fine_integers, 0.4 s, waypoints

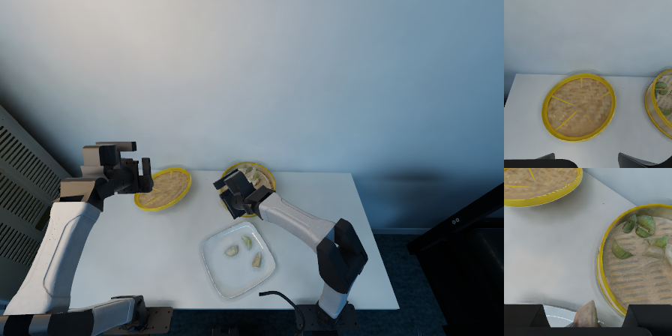R 326 3 144, 47 40 -79, 65 -76 0, 25. L 337 303 299, 75 1 -67, 2 -100 1, 74. Camera -78 -30 893, 63 -4 -77, -2 -100 3
32645,282,14400,-26025,-9587,-8913,2518,33657,30327,29881,28653,285,12837,7375

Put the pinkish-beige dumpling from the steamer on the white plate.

18995,-1151,9760,-24631,-10534,-9503,1981,33650,30331,29861,28667,291,12810,7375
